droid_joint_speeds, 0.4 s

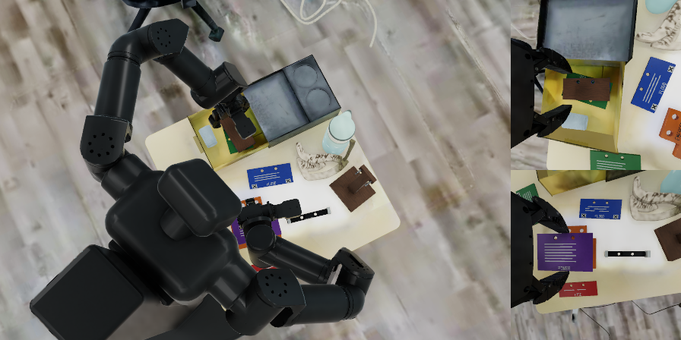R joints -48 -34 116 -125 -131 -49 -72, 165 -64 77, 0 0 -100, -54 -84 0, 92. L joints -85 37 -136 -99 31 35 -23, 359 234 47, 0 0 -100, -97 25 0, 78. Camera 9 -213 1981, 14 14 -98, 69 -72 0

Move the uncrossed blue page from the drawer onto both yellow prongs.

[0.02, 0.01, 0.00, 0.06, -0.02, 0.02, 0.06, 0.24, 0.00, 0.00, 0.00, 0.00, 0.00, 0.00, 0.00, 0.26]
